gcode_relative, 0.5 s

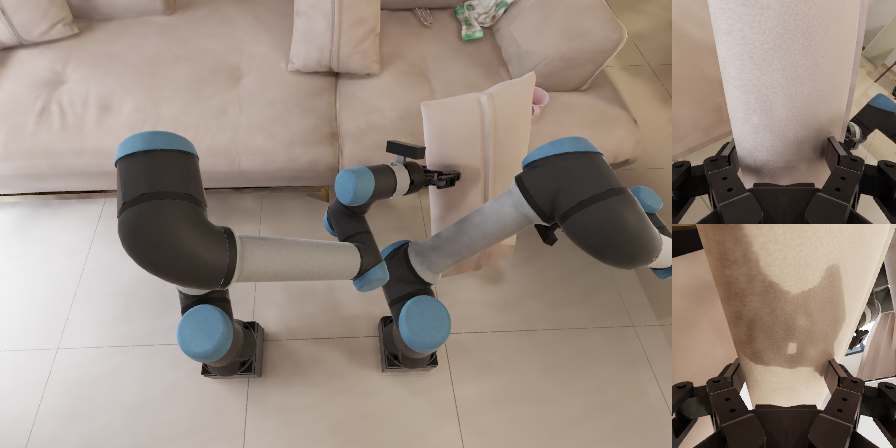R 331 -545 326, 33 92 23, -86 19 47, 68. L 337 -322 435, 39 -82 -42, -66 -57 49, 70. Camera -171 -48 1140, 47 -1 -88, -4 -100 -1

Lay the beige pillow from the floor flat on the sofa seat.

T1 G91 G1 X0.9 Y1.3 Z4.8 A0.0 B0.1 C-0.1 S28.1
T2 G91 G1 X1.9 Y-0.4 Z3.8 A-0.1 B0.1 C0.1 S30.4
